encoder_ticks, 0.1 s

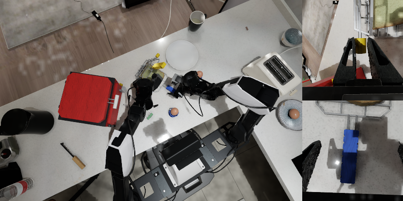R joints 21 99 -41 -24 0 -10, 375 -186 54, 55 30 -78, 47 -88 0, 101. L joints -47 127 -108 6 30 53, 475 -35 145, 73 -27 -63, -68 -33 -66, 16. Camera 246 45 865, 15 -9 -98, -50 -86 0
2292,3172,1586,1769,2048,1933,101,1511,3487,819,2114,2392,2650,16

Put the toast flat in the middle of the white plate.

2290,3254,1357,1963,2051,1919,101,1554,3512,702,2188,2352,2668,12
